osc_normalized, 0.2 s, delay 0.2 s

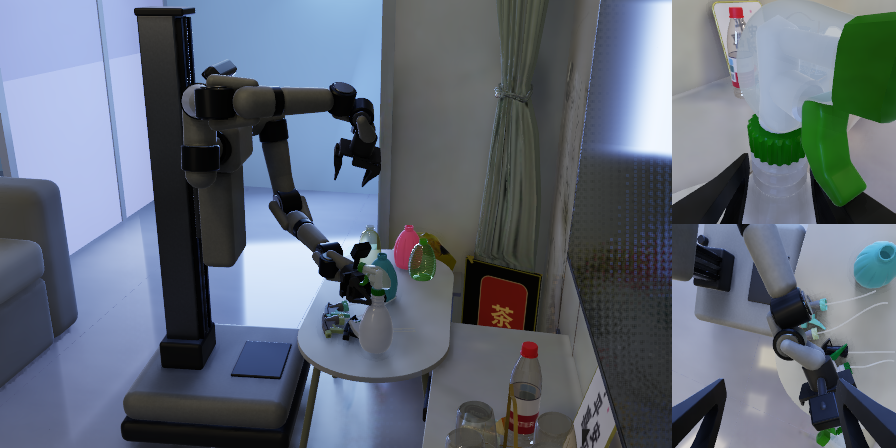R 358 -152 411, -31 31 -90, 95 19 -27, 68. L 437 -298 155, 56 -82 -12, -82 -57 2, 39. Camera 501 -1749 876, -10 93 -34, 99 11 0

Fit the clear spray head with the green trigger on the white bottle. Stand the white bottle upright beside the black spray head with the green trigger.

[0.003, 0.005, 0.012, 0.000, 0.000, 0.000, -0.55, -0.006, -0.006, -0.035, -0.001, 0.000, -0.005, 0.59]
